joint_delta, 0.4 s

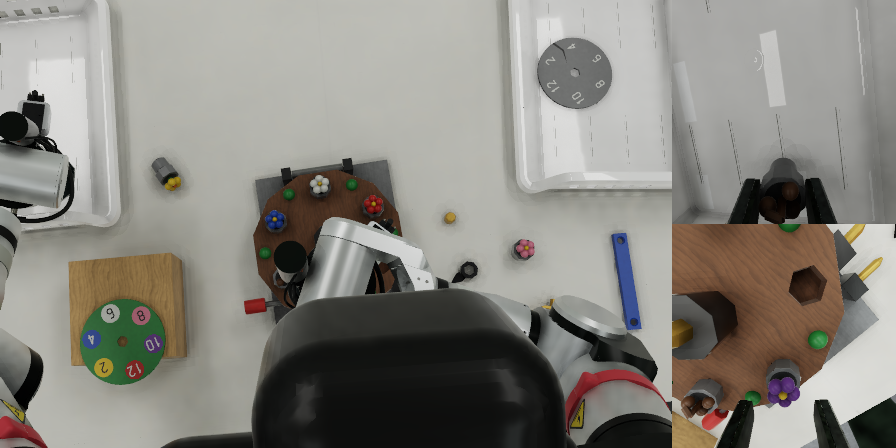R joints -45 -15 52 -97 -27 98 19, 229 5 111, -1 1 -100, -65 -76 0, 43. L joints -54 45 -43 -42 48 49 85, 444 432 59, 23 22 -95, -10 -96 -24, 30. Camera 134 10 1181, 18 -1 -98, -7 -100 0

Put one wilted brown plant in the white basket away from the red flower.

R483487515499487495511501 L489482501540507485518470
